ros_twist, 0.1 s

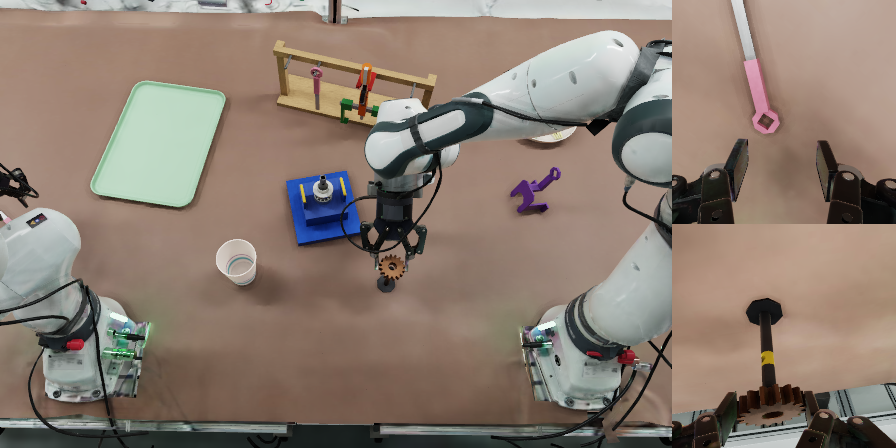R 121 -128 114, -71 -1 -71, -7 -99 9, 57. L 248 736 99, -6 5 -100, 66 -75 -8, 51. Camera -262 6 1100, 44 -1 -90, 1 -100 2

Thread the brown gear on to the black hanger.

right_twist: {linear: {x: 0.000, y: 0.000, z: 0.000}, angular: {x: 0.00, y: 0.00, z: 0.00}}
right_gripper: {position: 0.017}
left_twist: {linear: {x: -0.028, y: 0.040, z: -0.084}, angular: {x: -0.07, y: -0.05, z: 0.20}}
left_gripper: {position: 0.051}
